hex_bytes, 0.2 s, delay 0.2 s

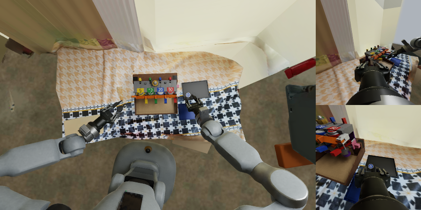R 189 1054 163, -22 70 68, 95 0 31, 41. L -181 893 105, 65 35 68, 72 0 -69, 23. Camera 1082, 0 99 11, 100 0 0

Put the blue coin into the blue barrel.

7FF80582C800800800A0B800800800800800800C81
